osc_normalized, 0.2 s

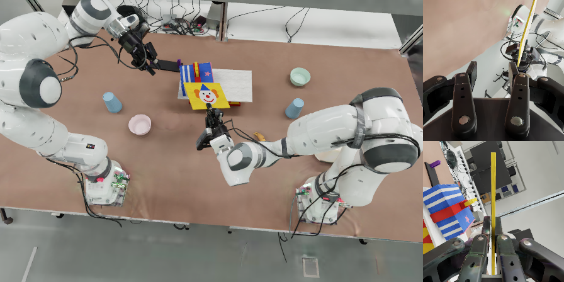R 238 34 337, 92 40 -1, 16 -36 92, 4. L 364 272 392, -48 -70 -53, 14 -66 74, 40. Camera -292 -4 1190, 40 2 -92, 8 -100 2

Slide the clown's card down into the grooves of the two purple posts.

[-0.082, 0.059, -0.081, 0.051, 0.026, 0.055, 1.00, -0.056, -0.081, -0.087, -0.079, 0.038, 0.002, 0.07]
